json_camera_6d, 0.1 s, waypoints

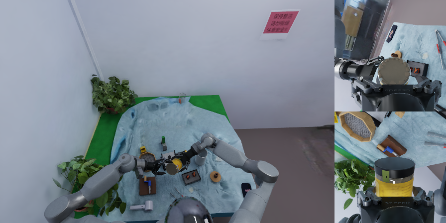R 43 373 1123, -75 65 14, 61 76 -22, 84. L 15 367 1086, 85 25 47, -44 83 36, 101. Camera 1345, -2 -67 -75
{"right": {"position": [0.043, 0.373, 1.123], "rotation": [0.252, 0.078, 0.964, 0.614, 0.758, -0.222], "gripper": 0.084}, "left": {"position": [0.015, 0.367, 1.086], "rotation": [0.297, 0.508, -0.808, -0.436, 0.825, 0.359], "gripper": 0.101}}

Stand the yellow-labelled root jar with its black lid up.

{"right": {"position": [0.066, 0.398, 1.132], "rotation": [0.326, 0.505, 0.799, 0.414, 0.684, -0.601], "gripper": 0.042}, "left": {"position": [0.015, 0.373, 1.087], "rotation": [0.300, 0.496, -0.815, -0.445, 0.828, 0.340], "gripper": 0.102}}
